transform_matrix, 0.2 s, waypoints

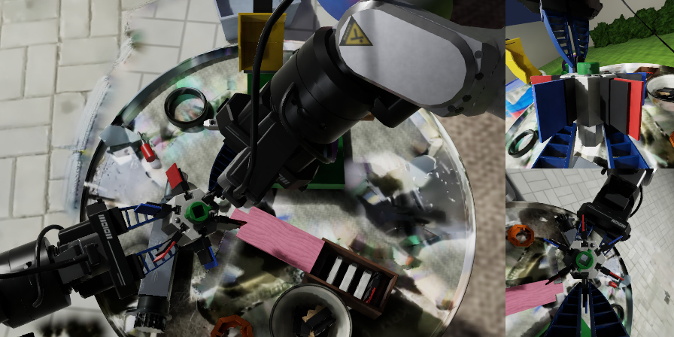R 378 79 181, -21 55 -81, 52 76 38, 8. L 348 134 115, 44 -89 -9, -88 -40 -26, 30. Camera 126 34 797, 41 1 -91, 3 -100 0
right matrix: -0.824 0.525 -0.213 0.378 0.342 0.761 0.552 0.079 0.452 0.382 -0.806 0.181; gripper: 0.008
left matrix: -0.198 -0.877 0.437 0.348 -0.194 -0.402 -0.895 0.134 0.961 -0.262 -0.090 0.115; gripper: 0.030

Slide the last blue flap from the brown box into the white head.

right matrix: -0.828 0.518 -0.214 0.380 0.341 0.769 0.541 0.083 0.445 0.375 -0.813 0.168; gripper: 0.000
left matrix: -0.199 -0.878 0.436 0.348 -0.192 -0.402 -0.895 0.133 0.961 -0.262 -0.089 0.115; gripper: 0.000
